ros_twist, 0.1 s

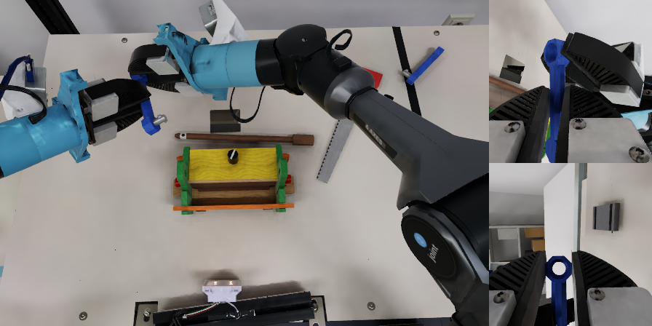R 412 109 183, 22 90 -37, 2 -38 -92, 24. L 365 109 186, 58 -71 -39, 20 -34 92, 13. Camera 105 -31 619, 34 -1 -94, -3 -100 0

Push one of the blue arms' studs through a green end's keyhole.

right_twist: {linear: {x: 0.000, y: 0.000, z: 0.000}, angular: {x: 0.00, y: 0.00, z: 0.00}}
right_gripper: {position: 0.000}
left_twist: {linear: {x: 0.000, y: 0.000, z: 0.000}, angular: {x: 0.00, y: 0.00, z: 0.00}}
left_gripper: {position: 0.000}
